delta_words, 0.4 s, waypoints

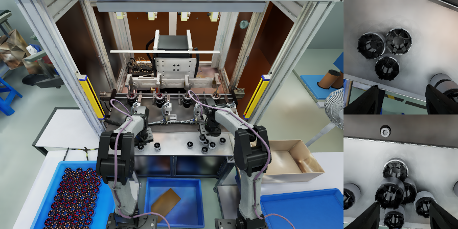R 196 797 525, -2 99 15, 99 0 10, 48. L -149 801 479, -5 99 16, 95 -1 33, 48. Camera 876, 0 77 64, 100 0 0

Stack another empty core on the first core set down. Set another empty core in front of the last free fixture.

R left 13 up 4 away 2 cw 5 open 1 L left 18 down 13 away 2 ccw 5 open 1
